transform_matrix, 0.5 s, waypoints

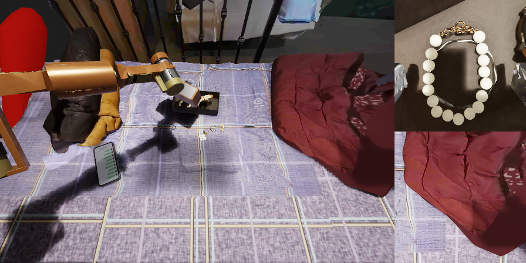R 428 -460 327, 28 0 -96, 2 -100 1, 84. L 591 50 49, 32 -16 -94, -52 -85 -3, 61. Camera 170 2 586, 45 0 -89, 0 -100 0
right matrix: 0.960 0.024 0.278 0.428 0.026 -1.000 -0.002 -0.460 0.278 0.009 -0.961 0.327; gripper: 0.084
left matrix: 0.793 -0.521 0.316 0.591 -0.498 -0.853 -0.156 0.050 0.350 -0.034 -0.936 0.049; gripper: 0.061

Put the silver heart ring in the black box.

right matrix: 0.960 0.024 0.277 0.429 0.026 -1.000 -0.002 -0.462 0.277 0.009 -0.961 0.328
left matrix: 0.874 -0.483 0.049 0.551 -0.483 -0.875 -0.022 0.063 0.053 -0.004 -0.999 0.153; gripper: 0.031
